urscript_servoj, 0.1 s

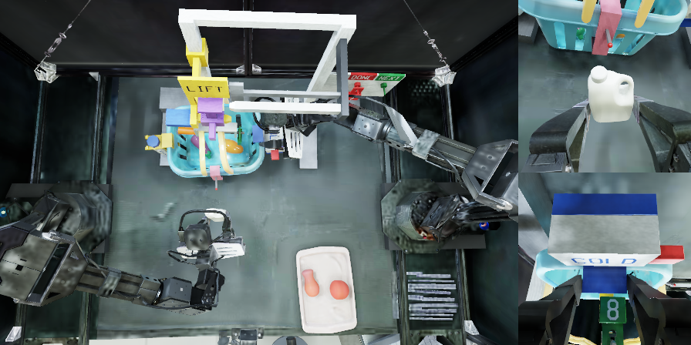R joints -37 6 24 53 32 -77, 203 -40 153, -1 71 -71, -100 -4 -2, 43. L joints -25 24 13 52 83 -147, -4 77 113, 81 -9 -57, 6 -97 24, 39. Camera 1 -1 899, 14 -3 -99, 0 -100 3
servoj([-0.6423, 0.1008, 0.4190, 0.9197, 0.5553, -1.3508]) # right
rq_move(71) # right
servoj([-0.4349, 0.4108, 0.2299, 0.8990, 1.4415, -2.5600]) # left
rq_move(90) # left

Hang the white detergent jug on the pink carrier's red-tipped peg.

servoj([-0.6433, 0.0978, 0.4350, 0.9215, 0.5533, -1.3599]) # right
rq_move(255) # right
rq_move(255) # left
